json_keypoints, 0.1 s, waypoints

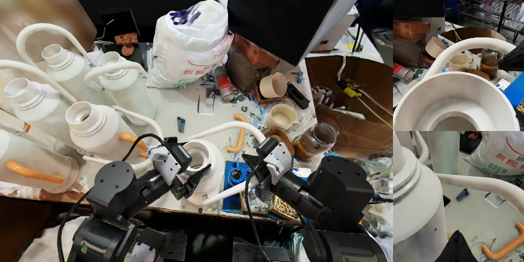R 247 -68 347, 61 68 -41, 75 -66 2, 0. L 232 50 371, 68 -68 -26, -70 -71 2, 71. Camera 102 11 781, 43 10 -90, 12 -99 -6
{"right": {"points": [174.3, -149.6, 396.1, 239.8, -61.3, 347.0, 254.8, -74.6, 347.3]}, "left": {"points": [150.3, 131.7, 402.2, 200.1, 17.4, 371.3, 264.4, 82.4, 369.8]}}

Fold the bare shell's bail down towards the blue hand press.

{"right": {"points": [177.9, -164.4, 348.8, 245.4, -80.0, 295.6, 259.8, -93.9, 295.6]}, "left": {"points": [151.7, 132.2, 403.4, 218.4, 34.0, 372.8, 253.0, 70.9, 371.7]}}
